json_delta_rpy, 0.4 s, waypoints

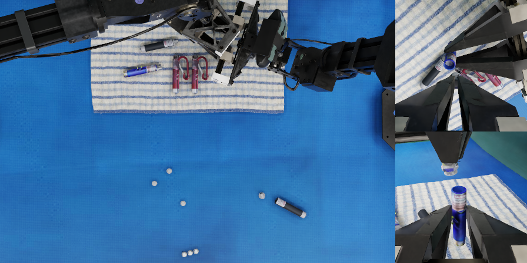R 159 -15 68, 34 94 -2, 94 -34 1, 12. L 157 -15 128, 7 -5 -100, -63 -77 0, 1. Camera -20 -14 860, 0 -1 -100, -2 -100 1

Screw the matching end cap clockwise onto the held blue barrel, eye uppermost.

{"right": {"position": {"x": -0.1, "y": 0.0, "z": -0.1}, "grip": 0.00}, "left": {"position": {"x": 8.3, "y": 4.9, "z": -1.8}, "rotation": {"roll": -0.7, "pitch": -0.5, "yaw": 0.2}, "grip": 0.00}}
